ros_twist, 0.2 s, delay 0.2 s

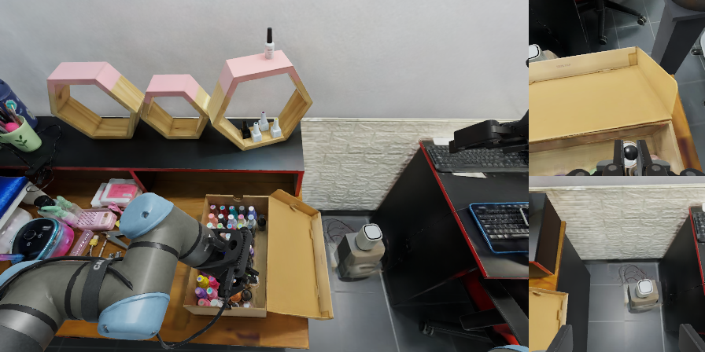R 379 -362 463, 49 1 -87, 0 -100 -1, 88. L 231 37 179, -8 -52 -85, -99 15 0, 13. Camera 71 -2 791, 59 2 -80, 2 -100 -1

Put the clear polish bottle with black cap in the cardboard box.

right_twist: {linear: {x: 0.000, y: 0.000, z: 0.000}, angular: {x: 0.00, y: 0.00, z: 0.00}}
right_gripper: {position: 0.088}
left_twist: {linear: {x: -0.003, y: -0.009, z: -0.134}, angular: {x: 0.00, y: 0.00, z: 0.00}}
left_gripper: {position: 0.000}
